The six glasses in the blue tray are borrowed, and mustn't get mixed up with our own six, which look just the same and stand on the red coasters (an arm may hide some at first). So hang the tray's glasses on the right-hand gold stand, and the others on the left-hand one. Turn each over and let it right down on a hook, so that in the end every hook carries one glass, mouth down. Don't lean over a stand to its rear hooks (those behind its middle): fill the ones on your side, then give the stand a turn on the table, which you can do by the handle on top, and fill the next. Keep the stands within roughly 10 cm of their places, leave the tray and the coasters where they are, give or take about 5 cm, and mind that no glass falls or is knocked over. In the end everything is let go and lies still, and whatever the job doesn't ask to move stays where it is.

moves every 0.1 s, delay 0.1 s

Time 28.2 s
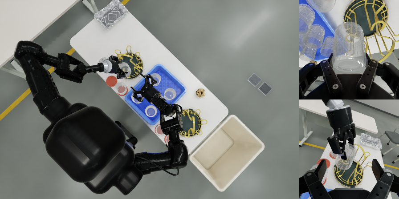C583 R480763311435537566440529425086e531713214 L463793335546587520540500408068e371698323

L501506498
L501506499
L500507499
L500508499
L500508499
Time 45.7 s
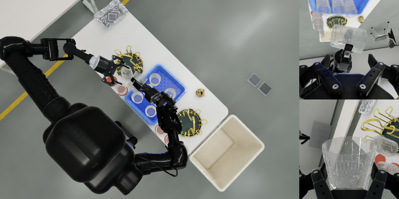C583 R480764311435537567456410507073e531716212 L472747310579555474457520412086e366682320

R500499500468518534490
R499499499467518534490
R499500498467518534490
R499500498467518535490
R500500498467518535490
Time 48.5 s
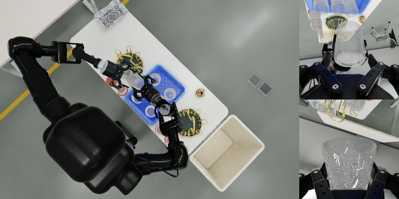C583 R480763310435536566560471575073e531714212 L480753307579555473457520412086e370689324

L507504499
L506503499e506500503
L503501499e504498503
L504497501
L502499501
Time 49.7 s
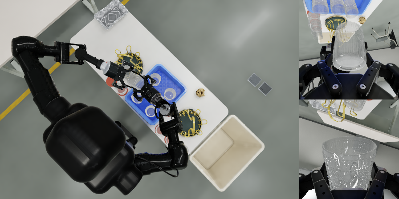C583 R480763310435536566560471575073e531714212 L482755306579556474457520412073e373690325

L499499500500500500487
L500499500500500500487
L500500500500500500487
hold
R500501500500500500514
R500501500500500500514
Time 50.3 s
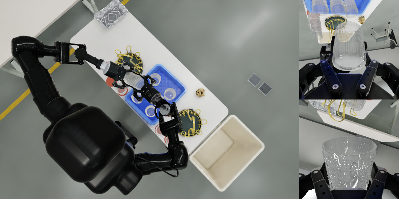C583 R480763310435536566560471575074e531714212 L482755306579556474457520412069e373690325

R500500500500500500512
hold
hold
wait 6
L493503507
L486507514
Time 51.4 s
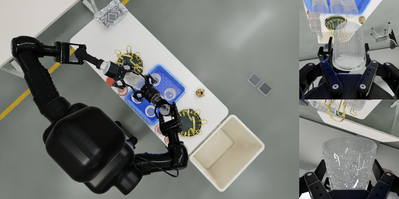C583 R480763310435536566560471575086e531714212 L482755306579555474456520412069e372690325

L480512522
L477514525
L484510518
L485511517501494501490
L482513521502489501490
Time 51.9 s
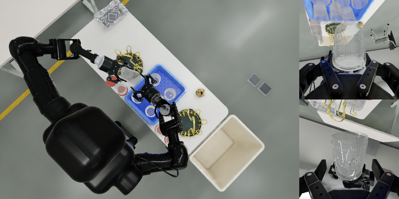C583 R480763310435536566560471575086e531714212 L473760316579556475458521412069e371690324

L480518522503484503490
L483517518503482502490
L484518514501482503490
L484520513501482504490
L483519514500482504490
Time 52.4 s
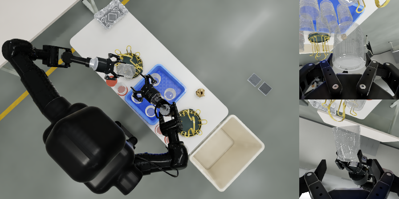C583 R480763310435536566560471575086e531714212 L465768326581559502485524404069e366688321

L481518515498482505490
L477517518497483506490
L474515519496484507490
L482509512498490504490
L482506512496492504490
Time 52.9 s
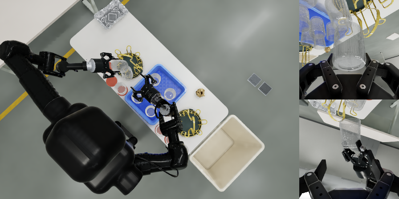C583 R480763310435536566560471575086e531714212 L455776335571567523512521403069e364687319

L477508516494489506490
L481506514496492506490
L484504510495493505490
L484504511494492505490
L486502511494493505490
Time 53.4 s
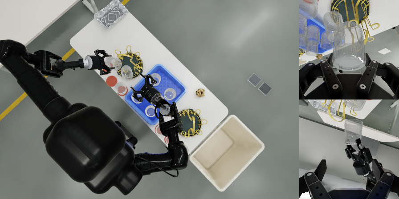C583 R480763310435536566560471575086e531714212 L446780341560575526526512404069e362683318

L493500507497496503490
L495500507496496503490
L494502506494494505490
L494501507495494505490
L496500504496496503490
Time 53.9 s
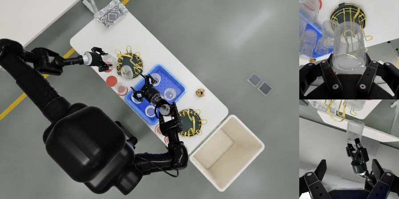C583 R480763310435536566560471575086e531714212 L441782345551583524535505406069e362679317

L500502503496497502490
L502504503496497502490
L504505503497497502490
L504504501498498502490
L503501500
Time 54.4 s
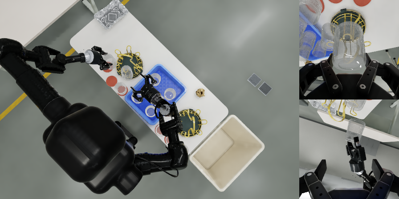C583 R480763310435536566560471575086e531714212 L440784346546587521541501409069e362679317

L502499500
hold
hold
R499505501499502500500e500502501
R495518506496505502500e498509505
R488535508492508505500e495519512
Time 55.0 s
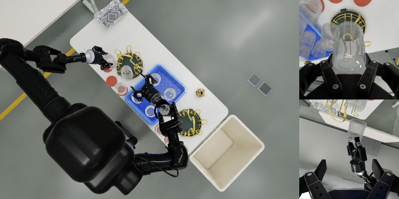C583 R480764311436536568562472573086e530716213 L441784346545587521541500409069e363679317

R483552509489511506500e492528516
R477564506486513505500e488534517
R470571500485514504500e483538518
R464572493484513502500e479539517
R461569486484510500500e476539515
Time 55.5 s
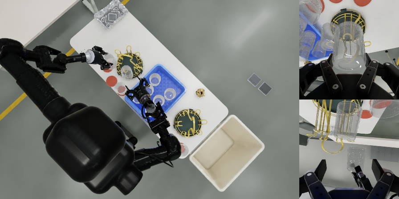C583 R470794315450548573579491560086e525730221 L441784346545587521541500409069e363679317

R460559483486508499500e475535512
R464548482489506498500e477529509
R470533484492504498500e481522506
R482520490495502499500e488513503
R492508496e495505502
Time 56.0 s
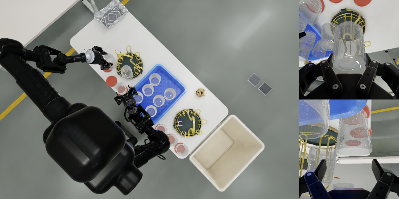C583 R453819307461563567586500550086e514745226 L441784346545587521541500409069e363679317

R499503499
R500501499
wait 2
L503506501
L507511503
L508514503
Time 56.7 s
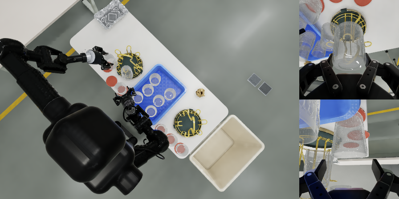C583 R453820307461564567587500550086e513746226 L442785347545587521541500409069e363681318

L509513502
L508513502
L508513502
L505515501
L503516500
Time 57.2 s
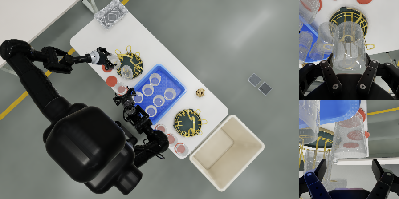C583 R453820307461564567587500550086e513746226 L446792348545587521541500409069e366688320

L500516499
L500517498
L500517498
L500517498
L500516498
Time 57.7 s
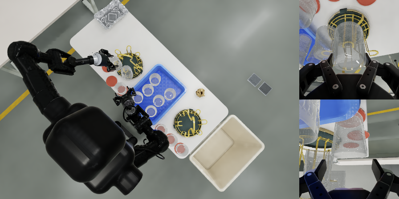C583 R453820307461564567587500550086e513746226 L447800348545587521541500409069e368695322

L500516498
L500510499
L499510499
L499511499
L499511498
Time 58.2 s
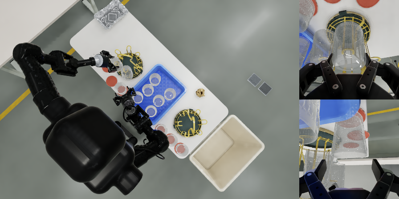C583 R453820307461564567587500550086e513746226 L447805348545587521541501409069e370700322

L499506498
L499506498
L499507498
L499509498
L499509499
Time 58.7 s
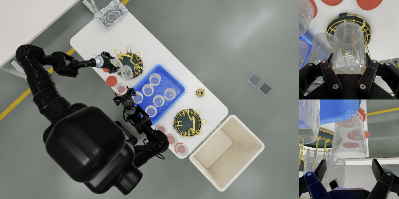C583 R453820307461564567587500550086e513746226 L447809348545587521541501409069e371703322

L499506499
L499503498
L499501498
hold
hold
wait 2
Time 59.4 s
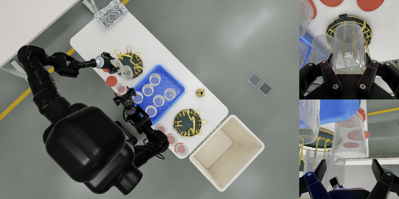C583 R453820307461564567587500550086e513746226 L447811348545587521541500409069e371704322

hold
hold
L500500500500500500514
L500500500500500500510
L500500500500500500507
hold
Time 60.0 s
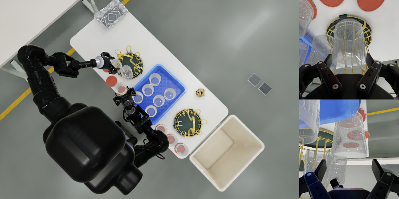C583 R453820307461564567587500550086e513746226 L447811348545587521541500409079e371704322

hold
hold
L495492498
L491484496
L487478498501502500500
L486475498502504501500
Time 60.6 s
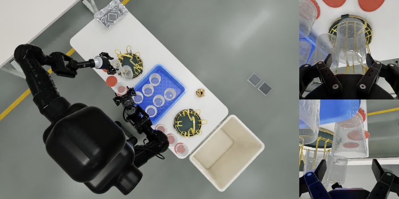C583 R453820307461564567587500550086e513746226 L445806346546586520540500408079e369700322

L498477504505509502500
L512480510507514503500
L523477516507515503500
L527474519507515502500
L526473520508516501500
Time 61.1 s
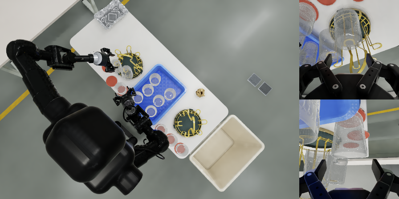C583 R453820307461564567587500550086e513746226 L449796348546587517519509402079e368692322

L523476519508516502500
L518484516506514502500
L515490512505512501500
L512494507504510501500
L508496504502505500500
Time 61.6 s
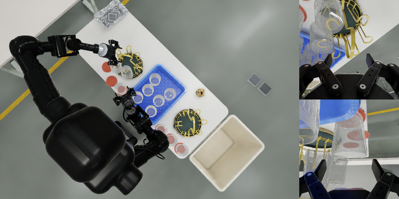C583 R453820307461564567587500550086e513746226 L458788354547587514493519402079e372690325

L506500502501503500500
L505504501501504501500
L506506501501504501500
L506506501501504500500
L506505501501504500500
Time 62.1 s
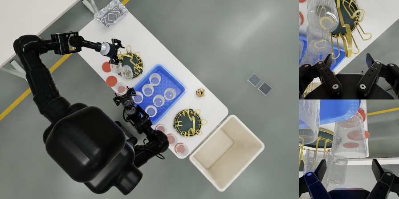C583 R453820307461564567587500550086e513746226 L460789355547588512485522404079e375692326

L503503501
L502501500
hold
hold
R498503503 L502503500500500500460
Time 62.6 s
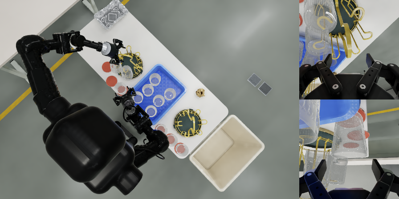C583 R453820307461564567587500550086e513746226 L461790356547588512483522404079e377693327

R496506506 L503506500500500500460
R496505505 L503505500500500500469
R496504504 L502505500500500500488
R496505505 L502505501
R496505505 L502505500
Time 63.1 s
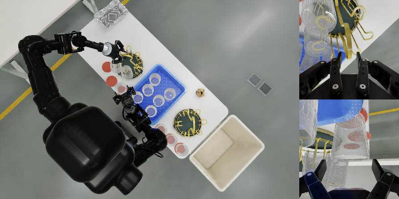C583 R452822309462564567587500550086e511747228 L462792356547588512482522404036e378695327

R496505504 L503505500
R496504504 L503505500e507499503
R496504504 L503505501e508498503
R497503504e494507499 L506499503
R497503503e494507498 L505500503
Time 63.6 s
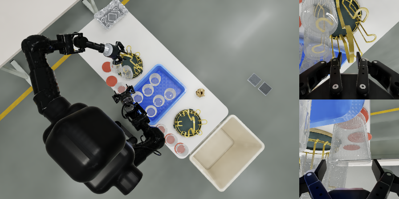C583 R451824311462564566587500550086e508749230 L463795356546588511482522404036e380695328

R497503504 L502503501
R497502504 L502503500
R498501504 L502502500
R498501504 L502502501
R498501503 L502502501
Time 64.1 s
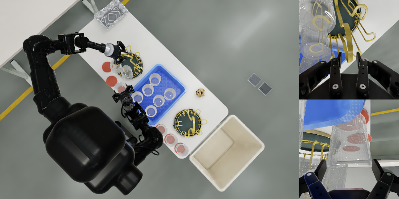C583 R450826312462564566587500550086e506751230 L464796356547588512482522404036e381696329

R498501503 L501502500
R498501502 L501502500
R498500502 L501502501
R498500502 L501502501
R498501503e495505497 L501502500e505497502
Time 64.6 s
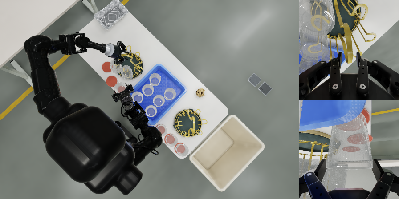C583 R449827313462564566587500550086e505751230 L465796356547588512482522404036e382697329

R498501503e495506497 L501502500e505497502
R498501502 L505498503
R498501502 L504499502
R498501503 L502501501
R498501503 L502501501
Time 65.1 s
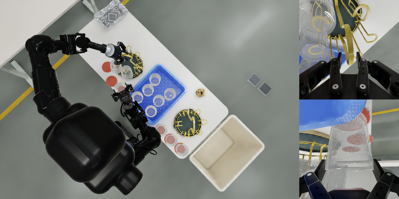C583 R449827314462564566587500550086e504753230 L465798356547588511482522404036e384697329

R498501503 L502501501
R499500502
hold
hold
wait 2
L500500500500500500470
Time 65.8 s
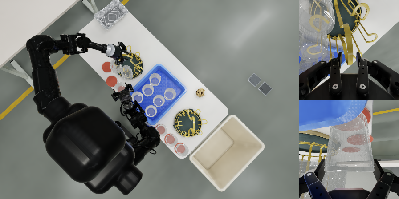C583 R448828315462564566586500550086e503753231 L465798356547588512482522404036e384697329

L500500500500500500470
L500500500500500500482
hold
hold
hold
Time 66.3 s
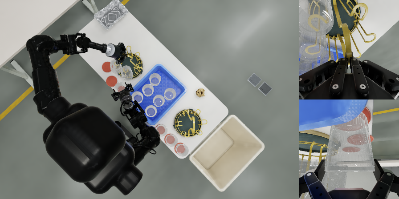C583 R448828315462564566587500550086e503753231 L465798357547587512483523404006e384697329

hold
L500499500498496499506
L501498501497492499500
L500498501495488498500
L499498501492484498500
L499498501491483498500
L499498501492483497500
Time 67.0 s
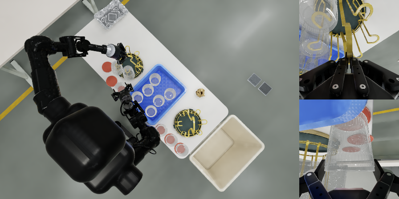C583 R448828315462564566587500550086e503753231 L466798356547588512503512401006e382697329

L499498502492483497500
L498499501492484498500
L499499501492484498500
L499499501492483497500
L499499501492483497500
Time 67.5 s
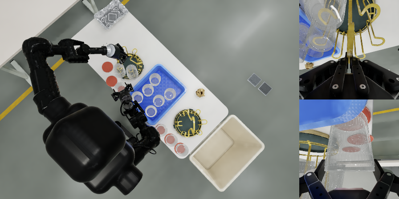C583 R448828315462564566587500550086e503753231 L466797356547587512533496406006e379698327

L498499501491484498500
L498499501491484498500
L499499501492484498500
L499499501492484498500
L499499500492483498500
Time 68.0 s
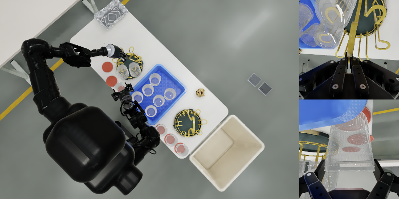C583 R448828315462564566587500550086e503753231 L465797356547587512559479422006e378699326

L500500500492483497500
L501500499491484497500
L501500499491484498500
L500499499492484498500
L501499499492484498500
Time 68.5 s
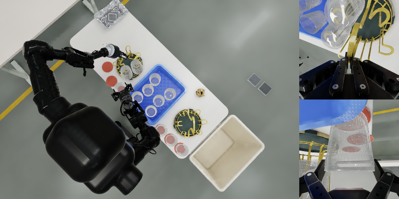C583 R448828315462564566587500550086e503753231 L465797356547587513578465449007e377701326

L501500499491484497500
L501499499491484497500
L500499500491484498500
L501499500492484498500
L502499500492483498500
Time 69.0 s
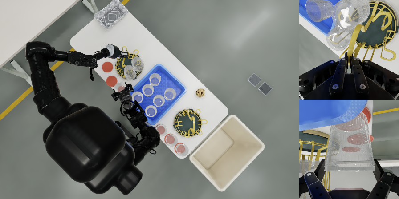C583 R448828315462564566587500550086e503753231 L465797356547587512588456481007e378704326

L502499499491483497500
L502499499491484497500
L501499500492484498500
L502499500492484498500
L502499499491484497500e509498504
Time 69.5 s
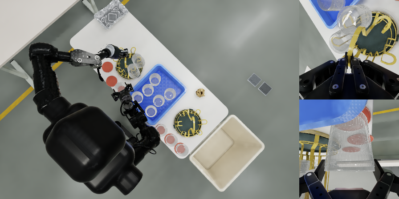C583 R448828315462564566587500550086e503753231 L465797355547587513585451519008e381707326

L502499500491484497500e509496505
L501498503492484498500
L501498503492483498500
L501499501494487498500
L502499501495491498500e507495504
